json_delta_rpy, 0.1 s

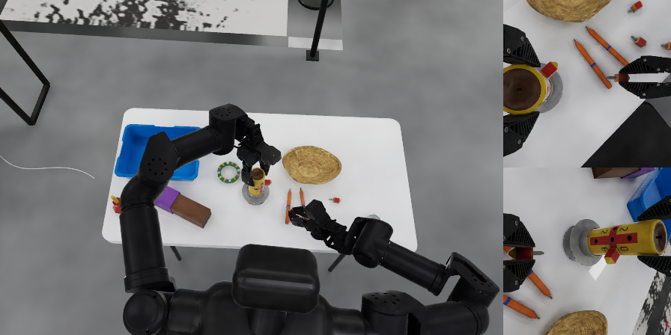R 391 -97 101, 47 53 -71, 75 -67 1, 16. L 484 45 176, -17 -19 -97, -75 66 1, 56. Camera -26 35 1298, 44 3 -90, 9 -100 1

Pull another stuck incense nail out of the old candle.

{"right": {"position": {"x": -4.4, "y": -7.7, "z": -3.2}, "rotation": {"roll": 0.3, "pitch": -0.1, "yaw": -0.3}, "grip": 0.00}, "left": {"grip": 0.40}}
